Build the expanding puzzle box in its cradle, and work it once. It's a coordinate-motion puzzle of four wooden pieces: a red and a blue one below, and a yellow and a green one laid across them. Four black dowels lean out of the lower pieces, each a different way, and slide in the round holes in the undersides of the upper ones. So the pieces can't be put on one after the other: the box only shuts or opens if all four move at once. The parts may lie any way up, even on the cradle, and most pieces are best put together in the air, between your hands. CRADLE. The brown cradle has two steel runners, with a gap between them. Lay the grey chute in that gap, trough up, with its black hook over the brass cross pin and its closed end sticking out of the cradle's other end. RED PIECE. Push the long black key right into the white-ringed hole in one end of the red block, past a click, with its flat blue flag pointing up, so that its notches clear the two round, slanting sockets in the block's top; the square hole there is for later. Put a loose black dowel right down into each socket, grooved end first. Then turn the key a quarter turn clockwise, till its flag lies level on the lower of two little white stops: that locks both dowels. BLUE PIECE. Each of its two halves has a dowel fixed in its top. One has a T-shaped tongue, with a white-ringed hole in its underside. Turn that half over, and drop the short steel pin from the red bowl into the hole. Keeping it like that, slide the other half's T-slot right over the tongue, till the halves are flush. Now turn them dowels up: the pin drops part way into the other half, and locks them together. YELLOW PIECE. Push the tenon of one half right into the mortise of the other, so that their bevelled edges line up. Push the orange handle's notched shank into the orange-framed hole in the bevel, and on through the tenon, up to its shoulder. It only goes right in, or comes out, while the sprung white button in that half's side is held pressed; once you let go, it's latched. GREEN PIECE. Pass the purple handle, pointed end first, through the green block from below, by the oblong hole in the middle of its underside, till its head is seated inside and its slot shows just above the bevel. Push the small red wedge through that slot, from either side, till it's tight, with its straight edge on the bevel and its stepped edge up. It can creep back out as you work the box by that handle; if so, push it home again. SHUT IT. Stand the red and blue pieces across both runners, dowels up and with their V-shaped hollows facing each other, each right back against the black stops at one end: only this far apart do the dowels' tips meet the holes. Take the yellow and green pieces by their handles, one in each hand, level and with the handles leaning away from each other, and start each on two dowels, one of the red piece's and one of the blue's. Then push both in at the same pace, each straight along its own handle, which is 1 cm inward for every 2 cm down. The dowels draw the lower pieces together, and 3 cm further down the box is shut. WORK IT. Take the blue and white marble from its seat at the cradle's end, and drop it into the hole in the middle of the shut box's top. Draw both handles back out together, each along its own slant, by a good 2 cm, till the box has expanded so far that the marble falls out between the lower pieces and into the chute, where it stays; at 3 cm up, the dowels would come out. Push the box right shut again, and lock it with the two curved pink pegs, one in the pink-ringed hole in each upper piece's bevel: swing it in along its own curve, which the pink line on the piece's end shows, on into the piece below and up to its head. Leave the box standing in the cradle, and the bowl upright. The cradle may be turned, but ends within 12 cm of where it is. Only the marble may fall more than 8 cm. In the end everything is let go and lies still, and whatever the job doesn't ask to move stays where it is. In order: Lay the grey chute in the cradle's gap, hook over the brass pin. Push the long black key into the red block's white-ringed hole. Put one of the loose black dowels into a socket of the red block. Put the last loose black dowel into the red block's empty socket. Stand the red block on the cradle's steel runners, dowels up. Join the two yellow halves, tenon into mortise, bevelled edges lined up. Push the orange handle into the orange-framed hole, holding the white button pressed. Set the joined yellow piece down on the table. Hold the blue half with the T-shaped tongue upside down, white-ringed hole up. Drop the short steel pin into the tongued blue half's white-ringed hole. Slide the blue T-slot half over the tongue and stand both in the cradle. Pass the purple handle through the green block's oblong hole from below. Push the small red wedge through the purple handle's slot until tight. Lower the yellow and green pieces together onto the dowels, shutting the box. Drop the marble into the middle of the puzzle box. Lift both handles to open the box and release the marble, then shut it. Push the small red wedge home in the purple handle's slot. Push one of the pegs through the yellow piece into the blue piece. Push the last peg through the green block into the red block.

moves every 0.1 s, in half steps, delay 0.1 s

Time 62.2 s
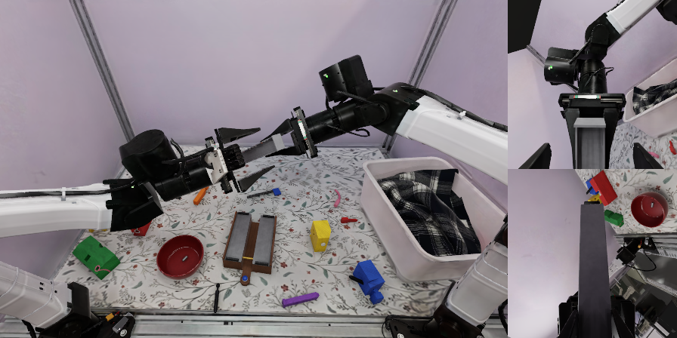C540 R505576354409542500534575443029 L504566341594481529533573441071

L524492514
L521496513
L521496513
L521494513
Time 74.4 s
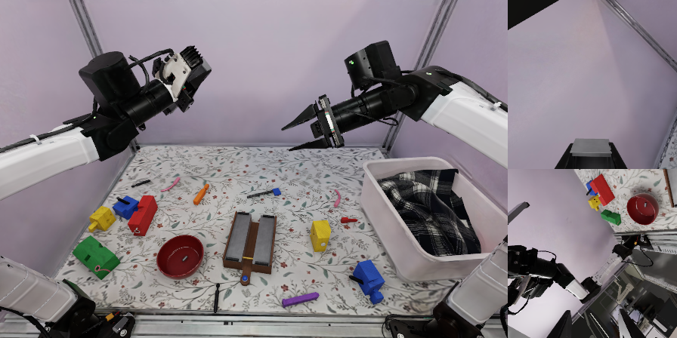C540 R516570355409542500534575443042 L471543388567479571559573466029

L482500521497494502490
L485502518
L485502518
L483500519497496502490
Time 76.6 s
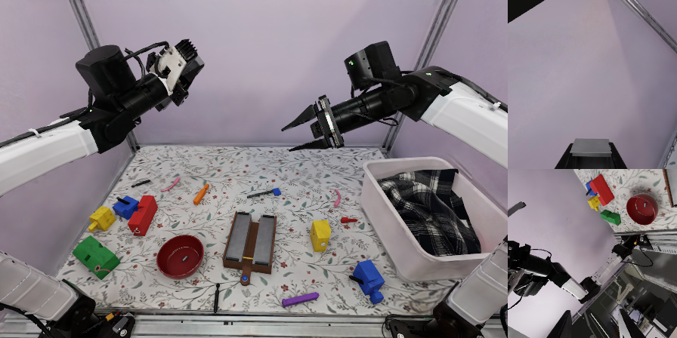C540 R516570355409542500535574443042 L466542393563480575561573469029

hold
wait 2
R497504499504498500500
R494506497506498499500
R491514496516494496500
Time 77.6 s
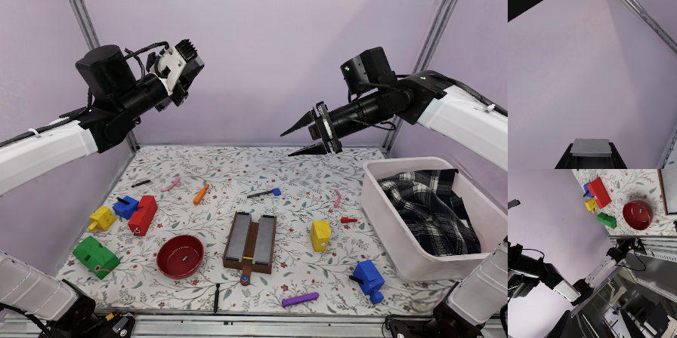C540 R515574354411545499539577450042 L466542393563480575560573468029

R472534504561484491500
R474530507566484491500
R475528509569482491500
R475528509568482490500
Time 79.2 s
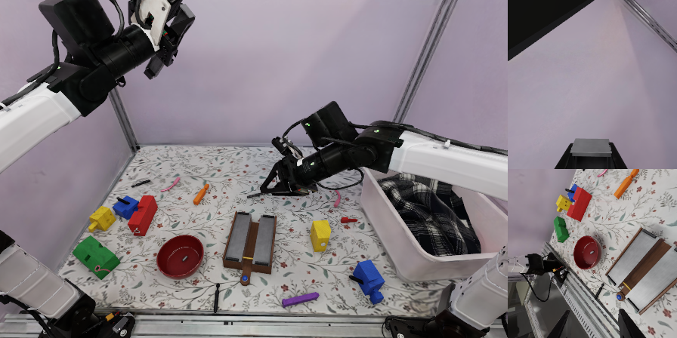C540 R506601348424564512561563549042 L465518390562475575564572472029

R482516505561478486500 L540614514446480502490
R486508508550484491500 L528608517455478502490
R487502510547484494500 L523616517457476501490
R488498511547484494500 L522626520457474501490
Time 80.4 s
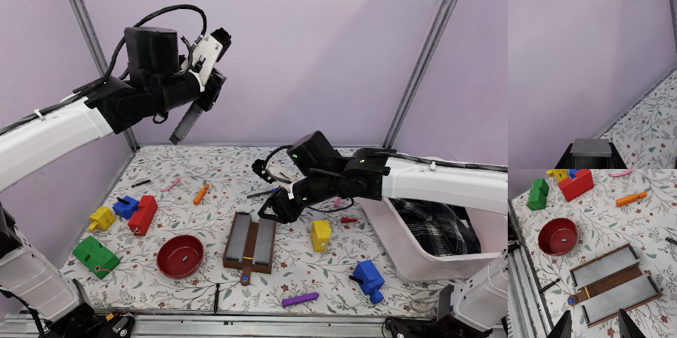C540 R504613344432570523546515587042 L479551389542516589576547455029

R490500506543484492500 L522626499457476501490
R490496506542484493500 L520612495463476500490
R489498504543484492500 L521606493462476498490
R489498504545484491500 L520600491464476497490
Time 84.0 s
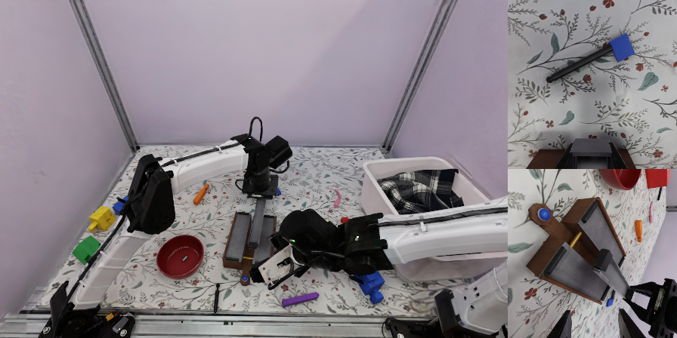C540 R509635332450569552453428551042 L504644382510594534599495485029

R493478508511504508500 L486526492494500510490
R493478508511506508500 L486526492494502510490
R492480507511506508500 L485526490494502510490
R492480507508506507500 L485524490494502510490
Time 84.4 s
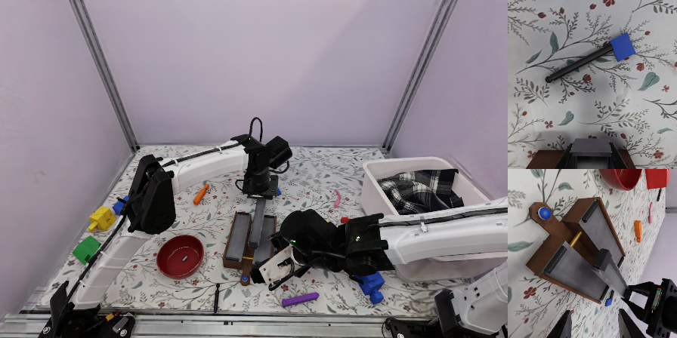C540 R509635332450569552452428550042 L504645382510594533599494486029

R492480507508504507500 L485522490494502510490
R492480507508504507500 L483522491494502510490
R492482507508504507500 L483522491496502509490
R492482507508506507500 L483522491496502509490
R492482507508506507500 L483522491496502509490
R492482507508506507500 L482522489494502510490
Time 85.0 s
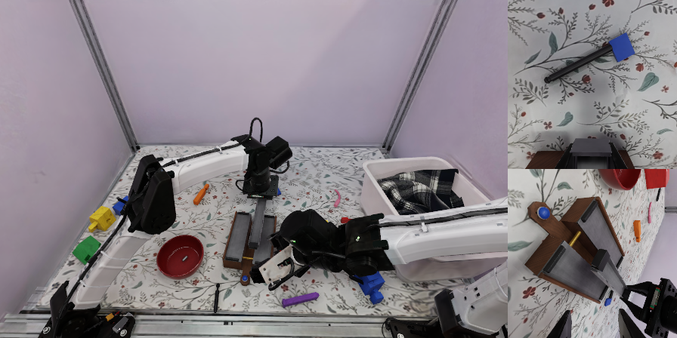C540 R509634332450569553452427549042 L505645383510594533599494486029

R492482507508504507500 L482524489494502510490
R492482507508504507500 L482520489494502510490
R492482507508504507500 L482520489494500510490
R494484506507504505500 L482520489494500510490
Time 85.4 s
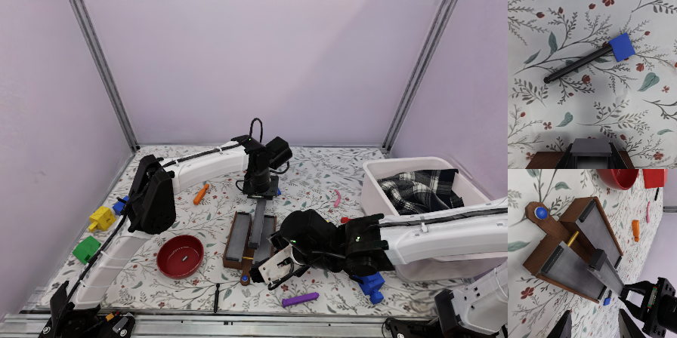C540 R509634333450568553453427549042 L505645383510594533599494486029

R493486504507504505500 L482520489494502510490
R495486503505504504500 L482520489494502510490
R495486503505504504500 L482520489494502510490
R496488505505504504500 L482520489494502510490
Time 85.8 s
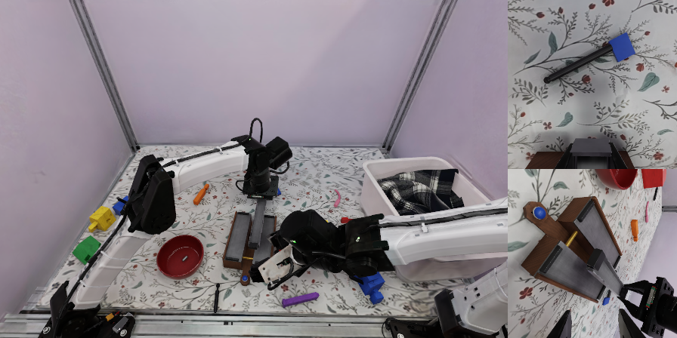C540 R509634333450567554453426549042 L505645383510594533599494486029

R494486506505504504500 L482520489494500510490
R494486506505504504500 L482520489494500510490
R495488503505504504500 L486518492496500509490
R496488505505504504500 L487516493495500507490
R496486505505504504500 L488516495497500506490
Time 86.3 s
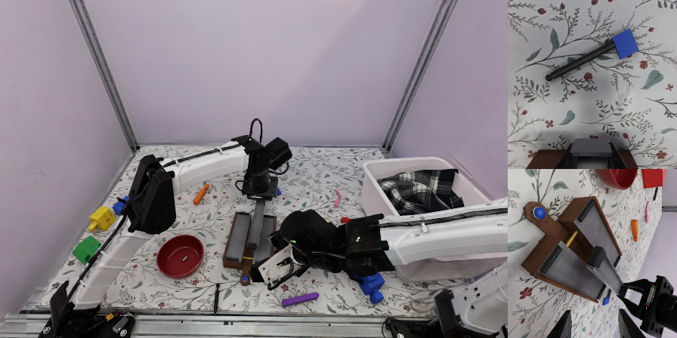C540 R509634333450567554453426549042 L504646382509594532599495486029

R496486505505504504500 L490516494497500506490
R496486505505504504500 L490516494497500506490
R496488505505504504500 L493514495497502506490
R496488505505504504500 L493514495497502506490
R495488503505504504500 L493514495497500506490
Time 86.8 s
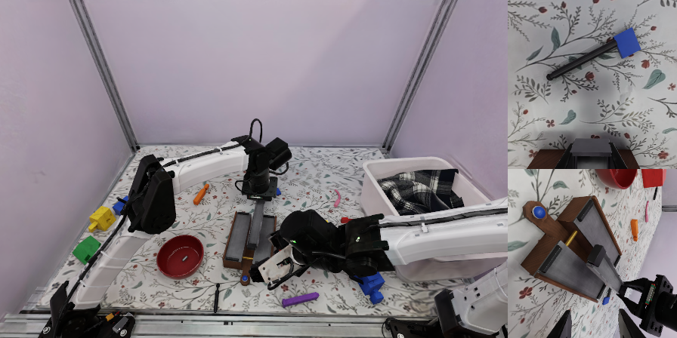C540 R509634333450567554453426549042 L504646382509594532599496486029

R495488503505502504500 L493512495
R492488502505502504500 L494510497
R495488503503502505500 L494508497
R495488503503502505500 L495506498
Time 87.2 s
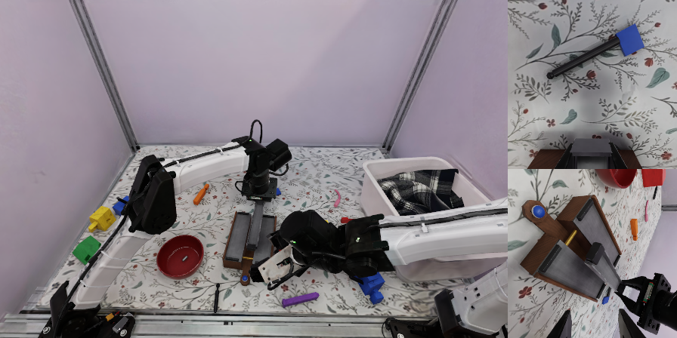C540 R509633333450567555454426548042 L503647382508595531599497486029

R493488504503502505500 L496508497
R493488504503502505500 L496506497
R493488504503502505500 L495506498
R493488504503502505500 L496506497
R493490504503502505500 L496504497
R495490503505502504500 L496506497
R497492502 L496506497
R497494502 L496504497
R498496501 L496504497
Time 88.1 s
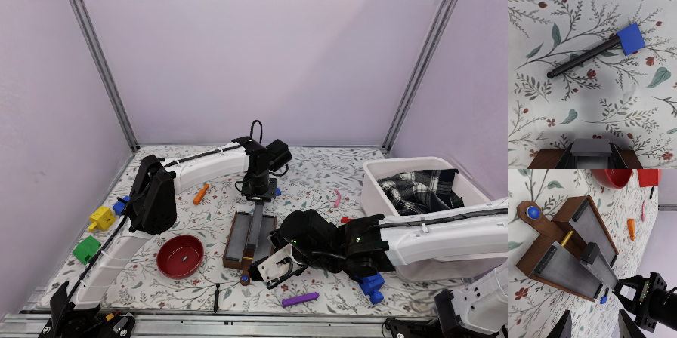C540 R509633333449566556455425548042 L503647382507595531599497486029

L496504497
L496504497
L496504497
L497504499
L497504499
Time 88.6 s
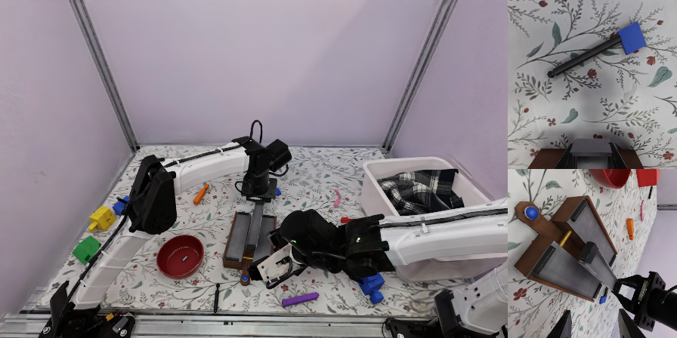C540 R508632333449565556455424548042 L503647381507595531599497486029

hold
hold
L501496502
hold
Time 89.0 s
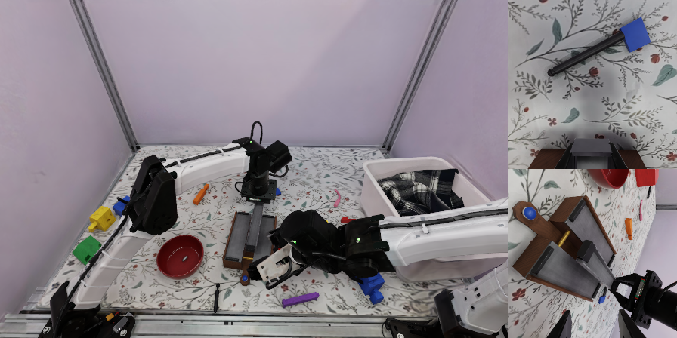C540 R508632333449565557456424547042 L502648381506595530599498486029

hold
hold
L501496502
L501496502
L501496502
L501496502
L501496502
L501496502
L501496502
L501496502
L501496502
L501496502
L501496502
L502496503
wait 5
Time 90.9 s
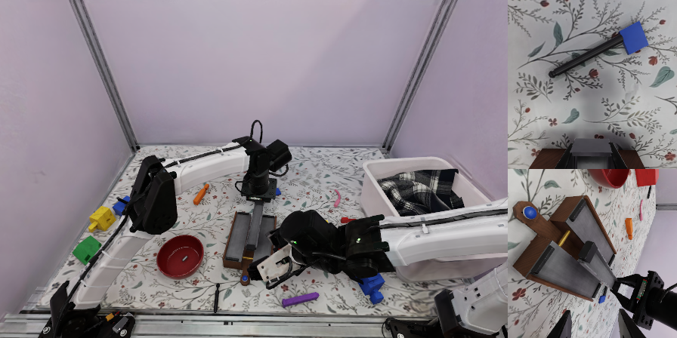C540 R508632333449565557456424547042 L503647381506595531599498486029

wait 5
L500500500
hold
L498502501
L498504501502502499490
L497504502
L495506503
L493504504
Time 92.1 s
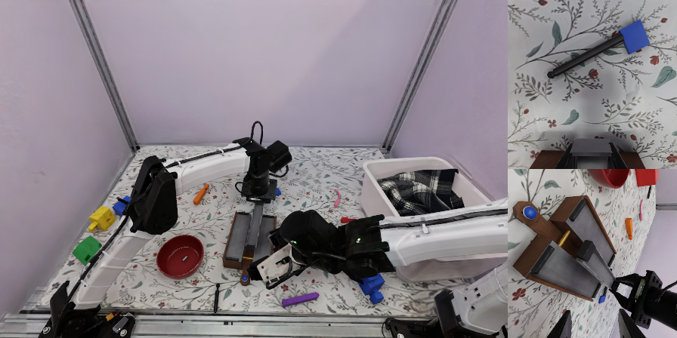C540 R508632333449565557456424547042 L503648382506595531599498485029

L494500506
L494496506503502496490
L492496507
L494492506
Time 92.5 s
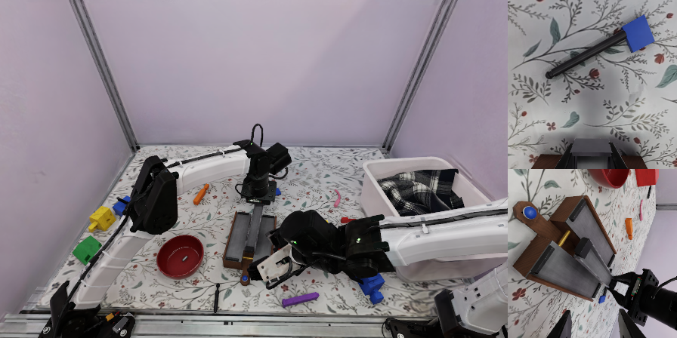C540 R508632333449565557456424547042 L502650382505595530599499484029

L497484506503500494490
L495484503
L495484503
L495484503
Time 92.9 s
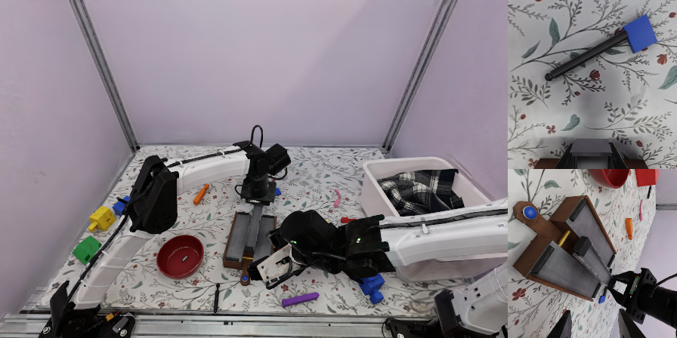C540 R508632333449565557456424547042 L502651382506595530599499484029

L495484503
L494484501
L496484500
L496484500
L496484500
L496484500
L496484500
L496484500
L496484500
L496484500
L496484500
L496486500
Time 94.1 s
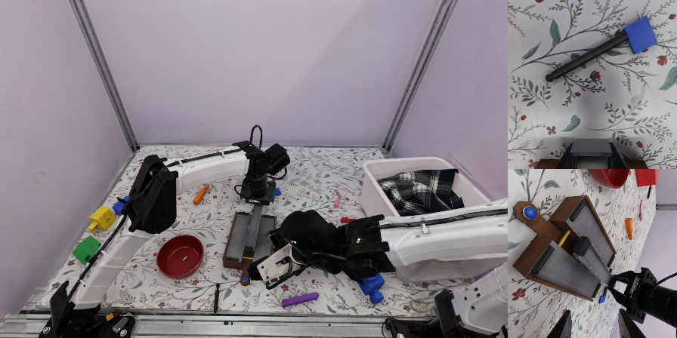C540 R508632333449565557456424547042 L502651382506595531599499484029

L498486501
L503484501
L504484500
L504484500
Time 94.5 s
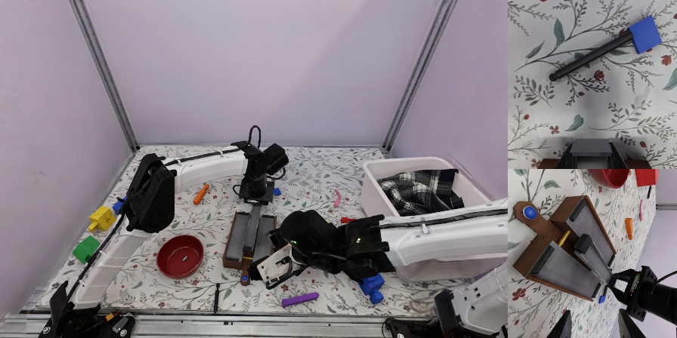C540 R508632333449565557456424547042 L501651382506595531599499485029

L504484500
L504486500
L504486500
L504486500
L504486500
L504488500
L503488501
L503490501
L503492501
L503492498
L503492498
L503494498
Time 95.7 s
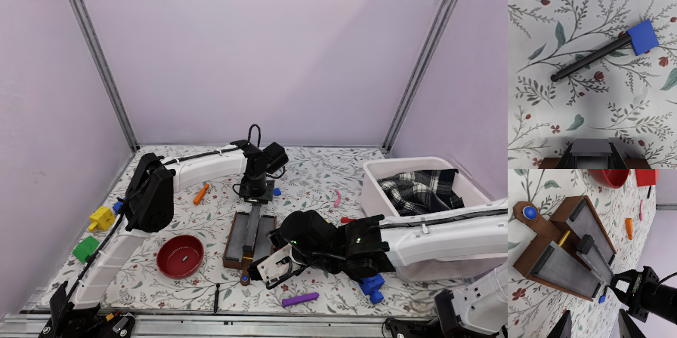C540 R508632333449565557456424547042 L501650383507595531599498485029

L503496498
L503498498
hold
hold
L503498498
L503498498
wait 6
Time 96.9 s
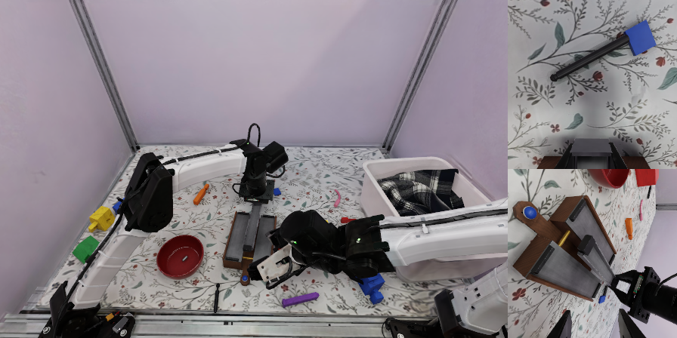C540 R508632333449565557456424547042 L501649382507595531599497484029

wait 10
L500500500
L500504500
L503506501
L500510500
L499516498
L499518498
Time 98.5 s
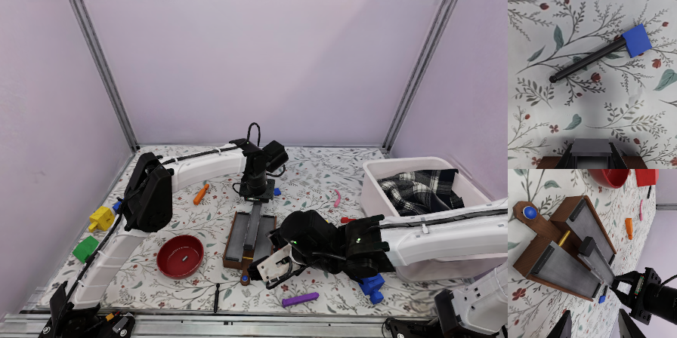C540 R508632333449565557456424547042 L502649383509594532599496484029

L496522497
L496524497
L496526497
L496526497
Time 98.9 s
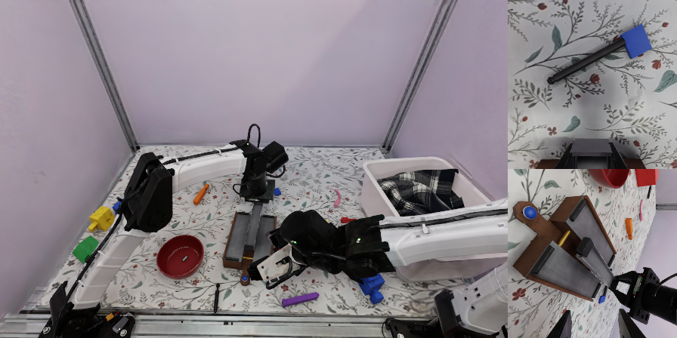C540 R508632333449565557456424547042 L502649383509594532599496484029

L496528497
L495532498
L495530498
L497530499
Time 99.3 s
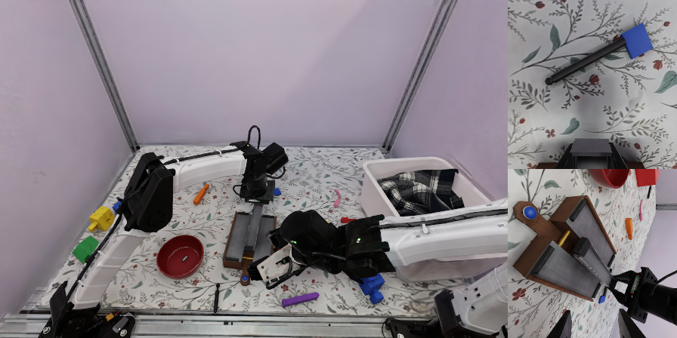C540 R508632333449565557456424547042 L502651383509594532599496484029

L495532498496500505490
L495532498496500505490
L495532498496500505490
L495532498496500505490
L495532498496500505490
L492532498496500505490
L492532498494500506490
L492534498494500506490
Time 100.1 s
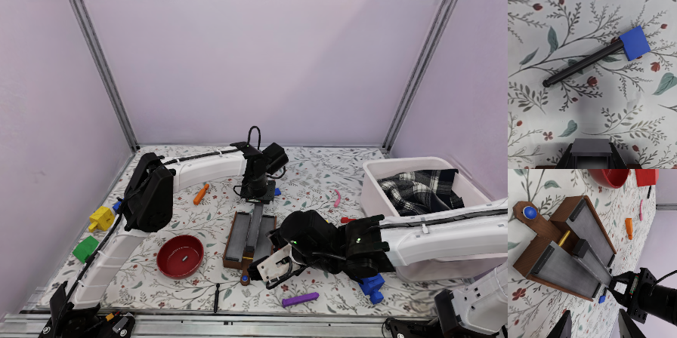C540 R508632333449565557456424547042 L503651383510594533599495484029

L491532496494500506490
L491532496495500507490
L491532496495500507490
L491532496495500507490
L492532498495500507490
L492532498495500507490
L492532498494500506490
L492532498495500507490
L492532498495500507490
L491532496495500507490
L492532498494500506490
L492532498494500506490
L492532498495500507490
L491532496495500507490
L492532498495500507490
L492532498495500507490
L492532498494500506490
L492532498494500506490
L492532498494500506490
L492532498495500507490
L491530496495500507490
L491526496495500507490
L491520496495500507490
L491514496495500507490
L493506492495500507490
L495496491496500505490
L498490492
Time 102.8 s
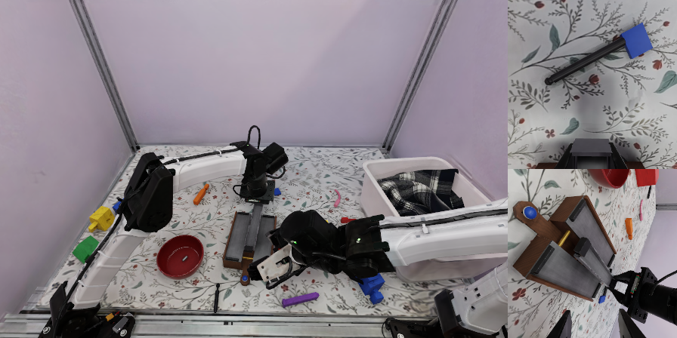C540 R508632333449565557456424547042 L502650383509594532599496484029

L497488490
L498482492
L501480493
L502482495
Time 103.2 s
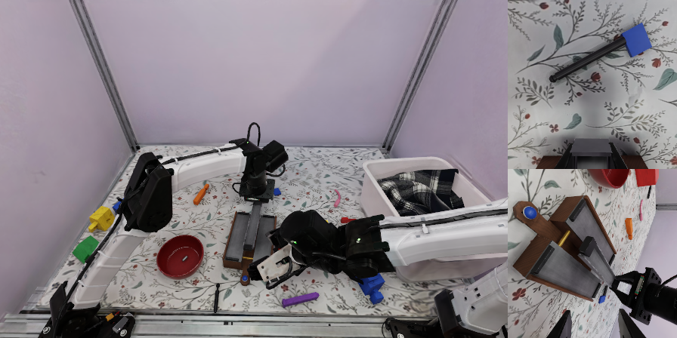C540 R508632333449565557456424547042 L501649383508595531599496484029

L502486495
L502492495
L501498493
L502500495
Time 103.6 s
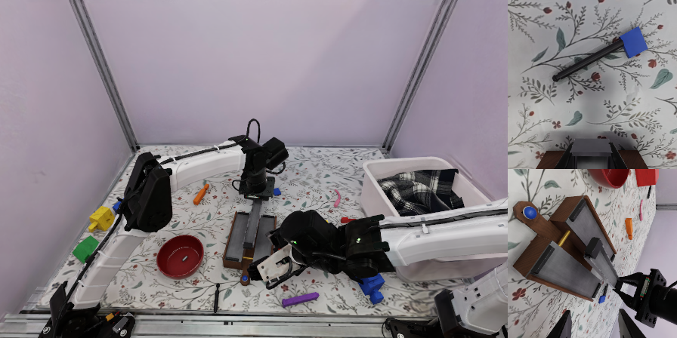C540 R508632333449565557456424547042 L501646382508595531599496484029

L503500496
L503500496
L503500496
L503500496
L503498496
L503500496
L503500496
hold
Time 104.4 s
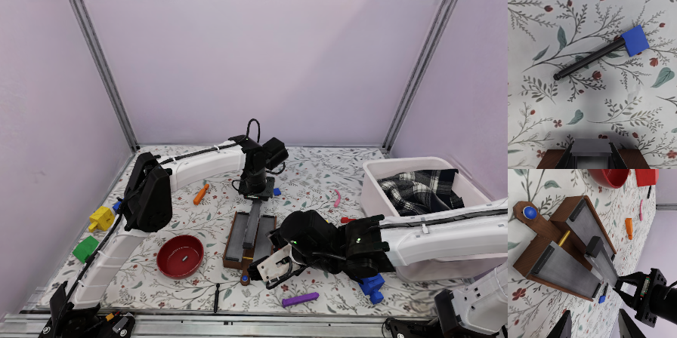C540 R508632333449565557456424547042 L501646382508595531599497484029

hold
hold
hold
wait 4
L500504500
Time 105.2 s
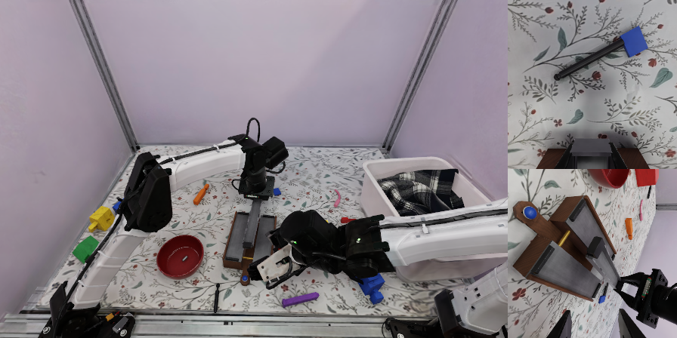C540 R508632333449565557456424547042 L501645382508595531599497484029

L500504500
L500504500
L500508500
L500508500
L500508500
L500508500
L500508500
L500508500
L500508500
L500510500
L499510498
L499510498
L500510500
L500510500
L499510498
L500510500
L500510500
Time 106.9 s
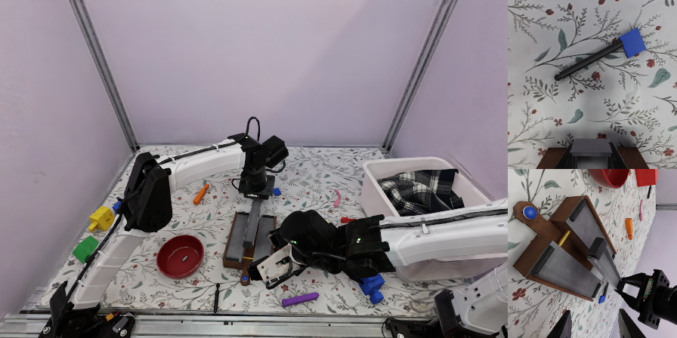C540 R508632333449565557456424547042 L501645382508595531599496484029

L499510498
L500510500
L500510500
L499510498
L500510500
L500510500
L500512500
L500512500
L500516500
L500520500
L500524500
L500528500
L500528500
L499530498
L496530497
L496530497
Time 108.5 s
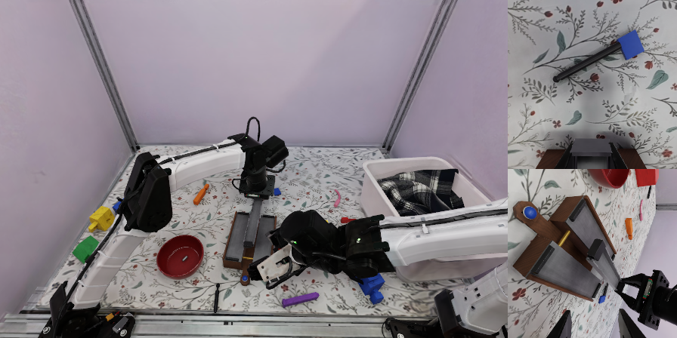C540 R508632333449565557456424547042 L502645383509594532599496484029

L496528497
L496526497
L496526497
L496526497
L496524497
L496524497
L496524497
L496524497
L496524497
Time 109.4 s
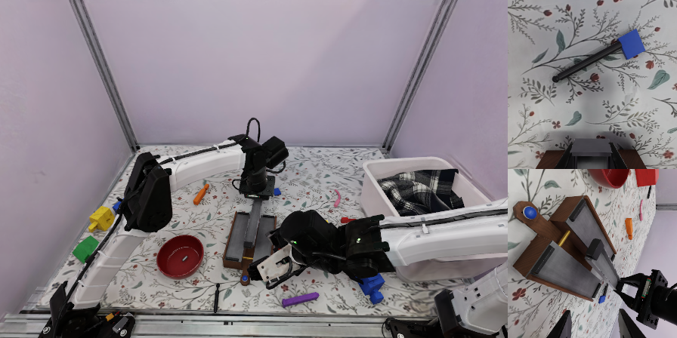C540 R508632333449565557456424547042 L502646383509594532599496484029

L496522497
L498518497
L500512500
L500508500
